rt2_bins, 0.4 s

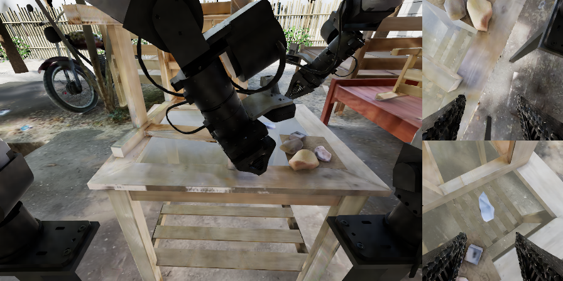R 387 -249 120, 32 46 -83, 78 -62 -5, 65. L 106 -69 96, 20 -45 -87, -93 -36 -3, 69. Camera -172 2 304, 85 0 -52, -1 -100 -1

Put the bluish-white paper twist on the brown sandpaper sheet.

0 132 140 102 130 122 148 80 117 147 143 125 129 113 68
